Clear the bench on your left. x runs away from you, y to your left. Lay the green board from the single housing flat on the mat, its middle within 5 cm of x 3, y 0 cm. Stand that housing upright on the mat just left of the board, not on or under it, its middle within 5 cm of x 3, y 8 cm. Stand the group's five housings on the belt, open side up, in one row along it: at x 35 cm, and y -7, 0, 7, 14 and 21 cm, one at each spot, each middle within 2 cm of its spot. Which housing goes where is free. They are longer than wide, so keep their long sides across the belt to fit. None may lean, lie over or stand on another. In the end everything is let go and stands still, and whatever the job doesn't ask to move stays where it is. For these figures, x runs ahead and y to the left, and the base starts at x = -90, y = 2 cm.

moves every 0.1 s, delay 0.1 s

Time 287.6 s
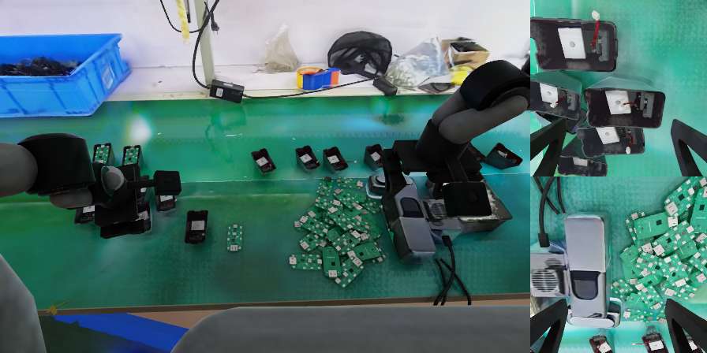C546 R562591322504600500400504503078e619529261 L432614330491595531526532409084e415513252

L500515503
L499513503
L499508502499500500470
L499504500499500500470
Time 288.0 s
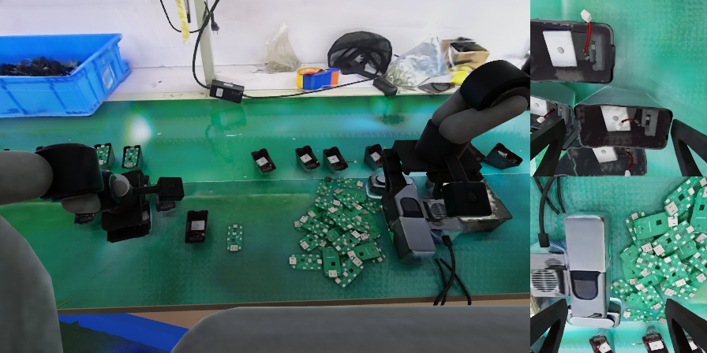C546 R562591322504600500400504503078e619529261 L432618331491595530526531409073e414515255

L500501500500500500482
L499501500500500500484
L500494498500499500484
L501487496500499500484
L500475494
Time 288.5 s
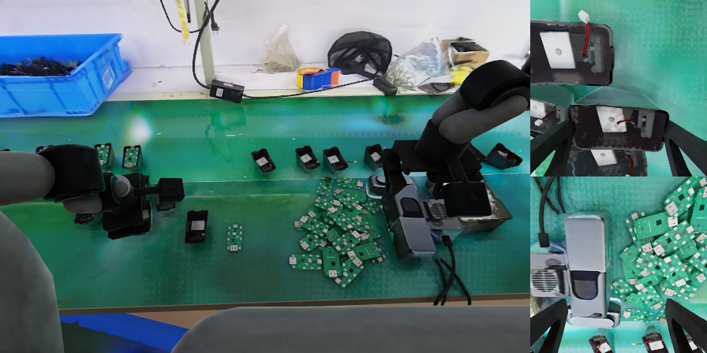C546 R562591322504600500400504503078e619529261 L433617332492595531525532409071e415514253

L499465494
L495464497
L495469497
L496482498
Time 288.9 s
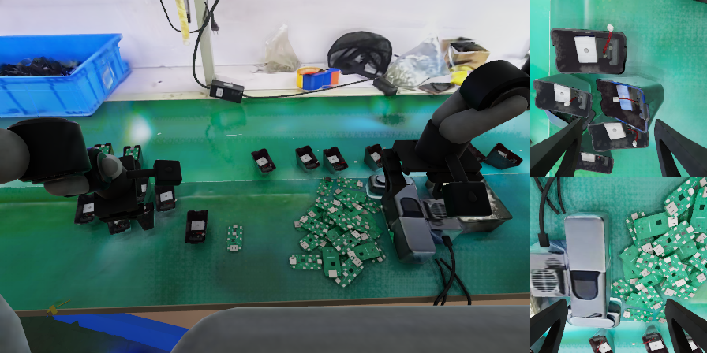C546 R562591322504600500400504503078e619529261 L434604331493595530526531409052e415510248

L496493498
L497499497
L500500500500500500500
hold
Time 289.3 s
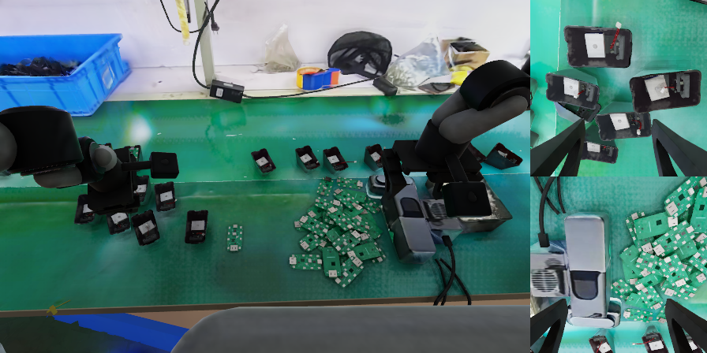C546 R562591322504600500400504503078e619529261 L434602331493595531526532409053e416508246

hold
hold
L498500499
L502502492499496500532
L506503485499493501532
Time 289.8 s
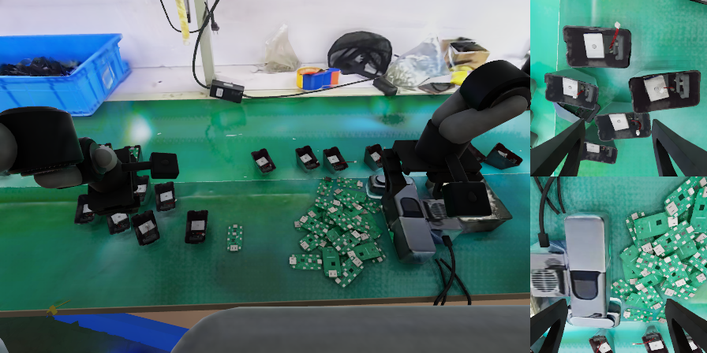C546 R562591322504600500400504503078e619529261 L433602331492595531527532409066e416509246

L510509478499488501520
L511514475499485501500
L508518481498490500500
L506518491499497499500
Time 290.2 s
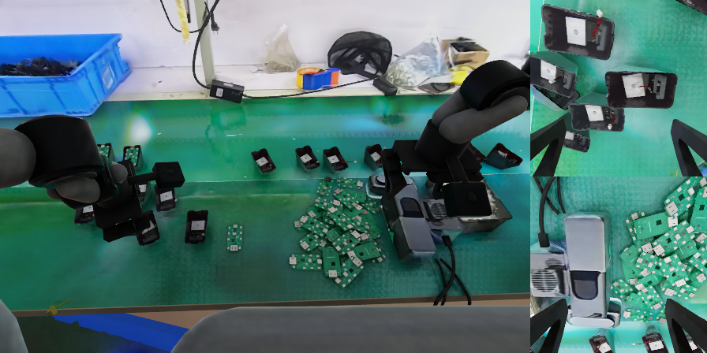C546 R562591322504600500400504503078e619529261 L436607323485595528542532415085e415510248

L502511497
L500505498
L500501499
hold
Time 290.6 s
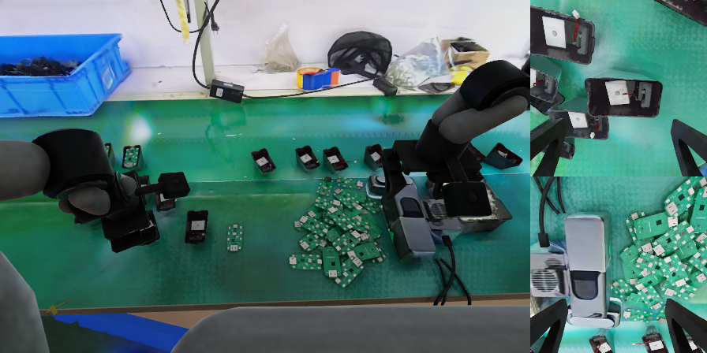C546 R562591322504600500400504503078e619529261 L436609322485595528543532416085e415512251

hold
L501506501
L502512504
L502517504
L502517505
L501515505
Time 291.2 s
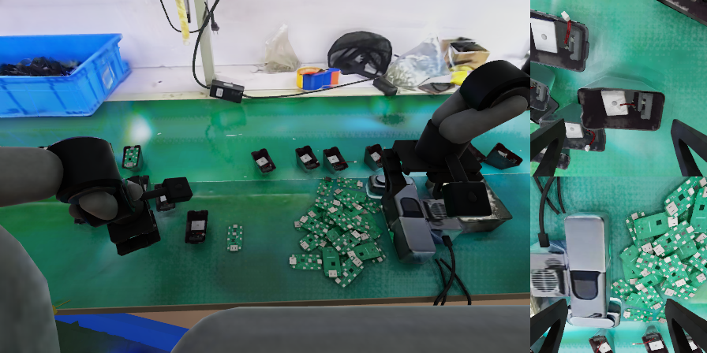C546 R562591322504600500400504503078e619529261 L436616324485595528543532415085e414515254

L500513504
L501507503500500500470
L500503502500500500470
L501500502500500500482
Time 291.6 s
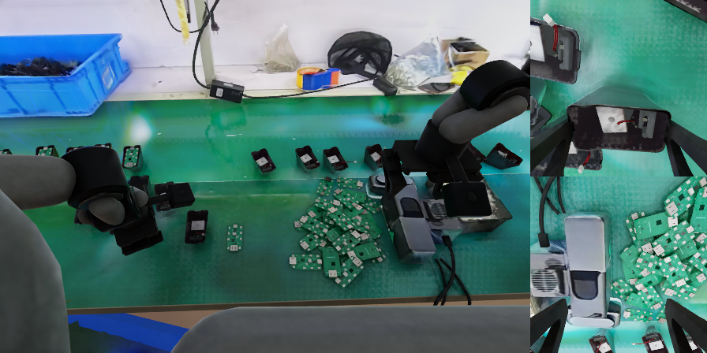C546 R562591322504600500400504503078e619529261 L436619324485595528543531415071e414516257

L500499501500500500485
L501492499500500500485
L502486497500500500484
L502473497
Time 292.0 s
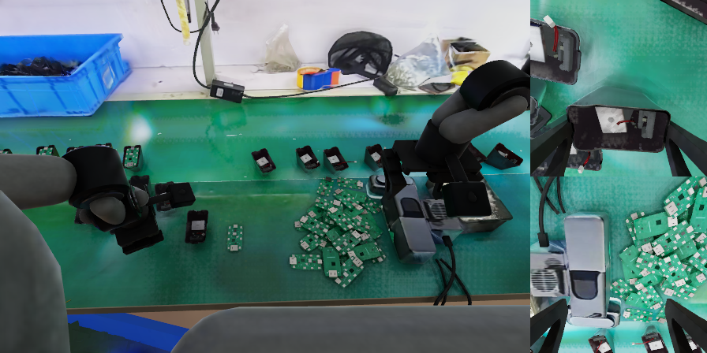C546 R562591322504600500400504503078e619529261 L438617325486595528542531415071e414515255

L500464496
L497463498
L497468499
L497481500
